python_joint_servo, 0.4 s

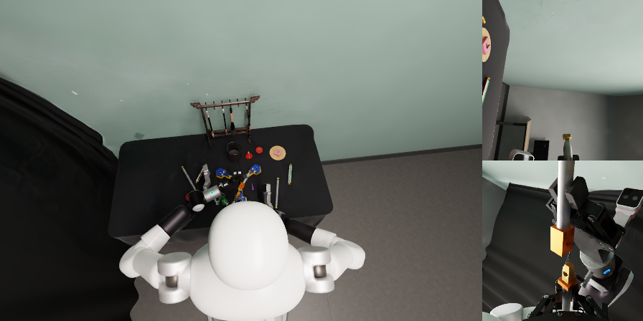R joints 16 41 -66 -96 114 7 56, 305 30 224, 32 79 52, 28 45 -85, 12. L joints -24 45 51 -101 -140 28 -12, 409 -20 235, 37 -92 10, 10 15 98, 12. Camera 0 -2 1267, 44 0 -90, -5 -100 -2
right.servo_j([0.278, 0.722, -1.146, -1.672, 1.984, 0.119, 0.983])
right.gripper.move(0.012)
left.servo_j([-0.422, 0.784, 0.888, -1.758, -2.451, 0.482, -0.217])
left.gripper.move(0.012)

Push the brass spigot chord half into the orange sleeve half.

right.servo_j([0.278, 0.713, -1.144, -1.654, 1.990, 0.129, 1.007])
right.gripper.move(0.000)
left.servo_j([-0.380, 0.741, 0.859, -1.724, -2.411, 0.508, -0.227])
left.gripper.move(0.000)
